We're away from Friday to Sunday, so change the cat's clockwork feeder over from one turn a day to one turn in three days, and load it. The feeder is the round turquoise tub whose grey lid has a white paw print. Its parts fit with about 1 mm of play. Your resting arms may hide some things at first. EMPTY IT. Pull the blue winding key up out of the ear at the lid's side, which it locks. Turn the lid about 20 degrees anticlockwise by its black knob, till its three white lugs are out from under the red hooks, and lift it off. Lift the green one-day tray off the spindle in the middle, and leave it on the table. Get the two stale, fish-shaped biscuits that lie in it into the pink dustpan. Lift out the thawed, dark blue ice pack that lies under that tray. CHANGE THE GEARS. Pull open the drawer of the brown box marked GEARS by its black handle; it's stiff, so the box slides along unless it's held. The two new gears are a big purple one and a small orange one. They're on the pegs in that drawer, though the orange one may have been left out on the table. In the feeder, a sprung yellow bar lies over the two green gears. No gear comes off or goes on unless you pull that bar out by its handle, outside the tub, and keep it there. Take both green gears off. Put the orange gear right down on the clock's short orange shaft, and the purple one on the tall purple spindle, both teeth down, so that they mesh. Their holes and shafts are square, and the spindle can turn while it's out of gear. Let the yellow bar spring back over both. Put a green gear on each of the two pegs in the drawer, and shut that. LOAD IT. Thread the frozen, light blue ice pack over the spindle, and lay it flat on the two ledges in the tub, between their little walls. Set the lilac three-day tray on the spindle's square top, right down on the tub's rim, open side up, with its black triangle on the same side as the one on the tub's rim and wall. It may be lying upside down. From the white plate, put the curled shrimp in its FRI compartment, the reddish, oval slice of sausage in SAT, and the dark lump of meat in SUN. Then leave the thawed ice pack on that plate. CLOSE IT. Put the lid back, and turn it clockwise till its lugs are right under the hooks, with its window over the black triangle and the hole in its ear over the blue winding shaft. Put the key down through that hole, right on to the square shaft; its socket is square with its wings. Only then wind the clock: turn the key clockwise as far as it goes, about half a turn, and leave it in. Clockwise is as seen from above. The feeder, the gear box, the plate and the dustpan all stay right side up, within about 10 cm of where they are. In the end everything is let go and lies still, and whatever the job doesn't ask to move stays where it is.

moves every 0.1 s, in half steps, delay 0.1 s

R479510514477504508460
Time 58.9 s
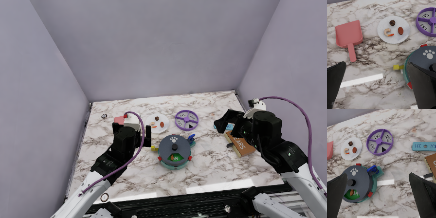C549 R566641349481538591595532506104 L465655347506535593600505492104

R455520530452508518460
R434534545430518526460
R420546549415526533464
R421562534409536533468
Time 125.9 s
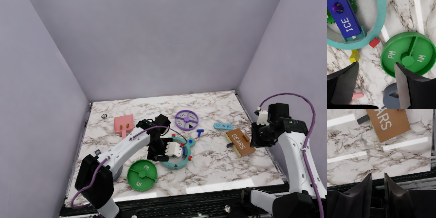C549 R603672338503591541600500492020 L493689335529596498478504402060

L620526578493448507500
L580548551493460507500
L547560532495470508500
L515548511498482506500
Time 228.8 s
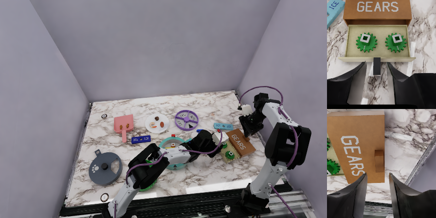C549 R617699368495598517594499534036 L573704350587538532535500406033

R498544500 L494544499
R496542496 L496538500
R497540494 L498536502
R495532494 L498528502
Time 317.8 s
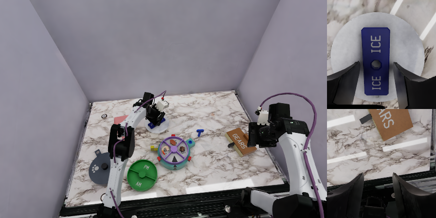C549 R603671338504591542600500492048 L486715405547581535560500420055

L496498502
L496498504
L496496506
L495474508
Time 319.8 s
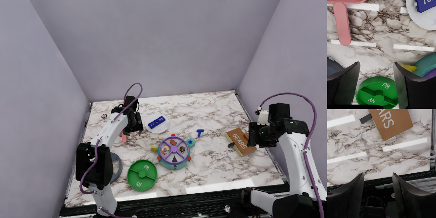C549 R603671338504591542600500492048 L453691367492592539596496529056

L387502388484378499500
L387506382484380497500
L390506380484380495500
L388510376487382493500
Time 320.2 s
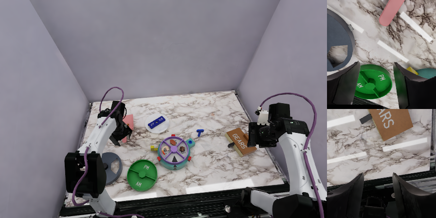C549 R603671338504591542600500492048 L439690353480595523566496575056

L388514372489382493500
L394526373489390493500
L402534375491398491500
L432546406493424493500
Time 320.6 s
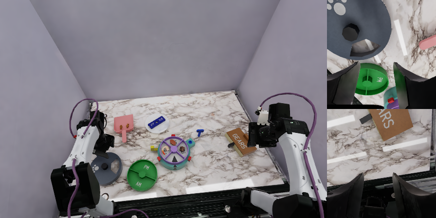C549 R603671338504591542600500492048 L422691337477597507517497598056

L457556434494448496500
L483542466496472500500
L493528487500486502500
L490512495500490504500
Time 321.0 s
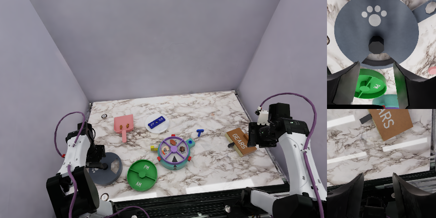C549 R603671338504591542600500492048 L416697327481598498492500600056

L491510493500492504500
L491510487498492504500
L491510485496492504500
L493510485496492504500
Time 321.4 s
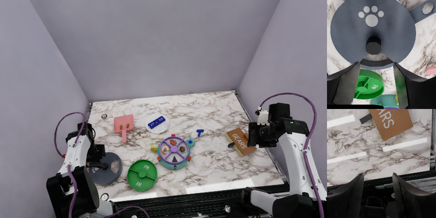C549 R603671338504591542600500492048 L416698328481598500491499600056

L493504489496494504500
L493502491
L493500493
L494500496
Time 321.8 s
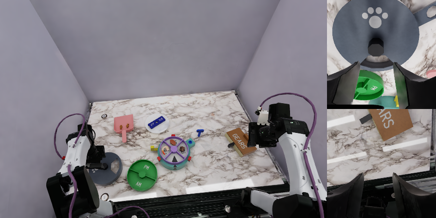C549 R603671338504591542600500492048 L415699327481598498488500599056

L496500496
hold
hold
hold
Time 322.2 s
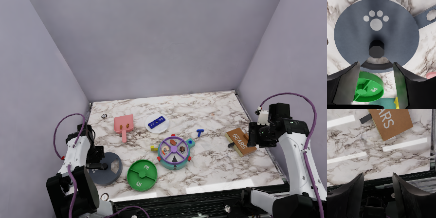C549 R603671338504591542600500492048 L414699327479598497487500599056

hold
L502514500500502500494
L502530502502500500494
L502540502502500500495
L501540508
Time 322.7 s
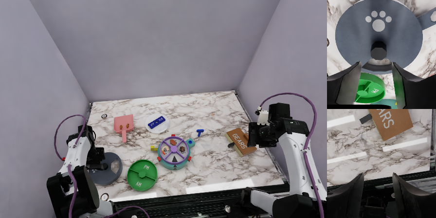C549 R603671338504591542600500492048 L415701325480598496487501599051

L499534516506500502500
L497532518506500502500
L499532516
L499534512502500500500
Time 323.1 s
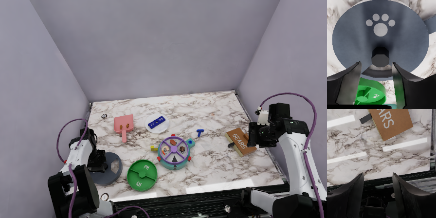C549 R603671338504591542600500492048 L415705325479598497487500599050

L501528510
L501522510
L501514510
L501512510
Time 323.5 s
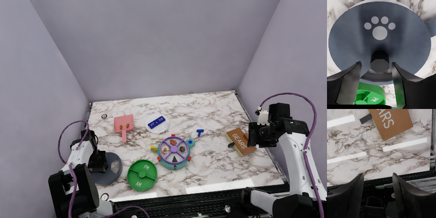C549 R603671338504591542600500492048 L415708325479598498487499599050

L501512508
L501510506
L502506504
hold
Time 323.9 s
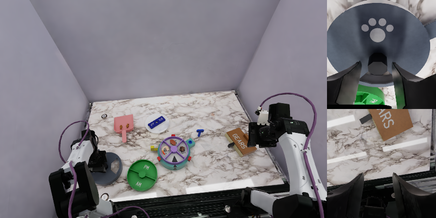C549 R603671338504591542600500492048 L415709326479598497486500599050

hold
hold
hold
L502500500500502500466
L502500500500502500466
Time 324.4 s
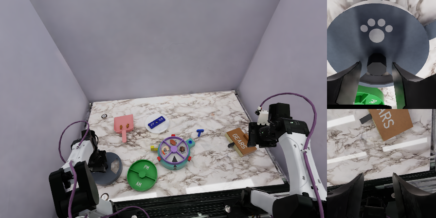C549 R603671338504591542600500492048 L414709326479598497486500599046

L502500500500502500475
L502500500500502500487
L502500500500502500487
L502500500500502500487
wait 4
L502476500
L504454500
L524422504500510500490
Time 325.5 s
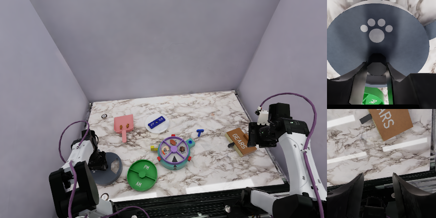C549 R603671338504591542600500492048 L415709326479598497487500599030

L539392513502518500490
L572374524504530500490
L598372526504540500490
L627384523500550500490
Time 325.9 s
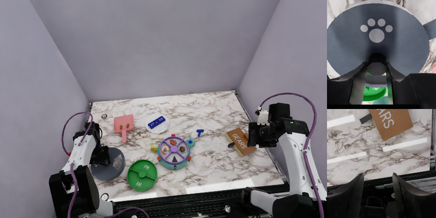C549 R603671338504591542600500492048 L422697330479598501499499600030

L643398520496556500490
L651414523496560500490
L652430527494562501490
L652448531494564501490
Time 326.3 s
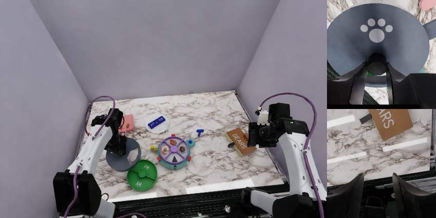C549 R603671338504591542600500492048 L446683337480598510534497594030

L654456533494568501490
L654464535498570502490
L653470537498572502490
L656486535498570502490
